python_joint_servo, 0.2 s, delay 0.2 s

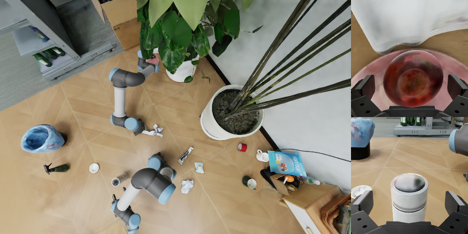R joints -339 -88 120 -72 -156 143, -343 -240 247, -4 97 -25, 100 5 0, 85. L joints -139 -43 84 -165 -90 0, 539 852 60, 43 38 -82, 66 -75 0, 85. Camera 222 -190 1437, 12 19 -97, 85 -53 0
right.servo_j([-5.912, -1.537, 2.103, -1.258, -2.731, 2.490])
right.gripper.move(0.085)
left.servo_j([-2.431, -0.747, 1.460, -2.888, -1.568, -0.003])
left.gripper.move(0.085)

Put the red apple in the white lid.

left.servo_j([-2.434, -0.730, 1.446, -2.894, -1.566, -0.006])
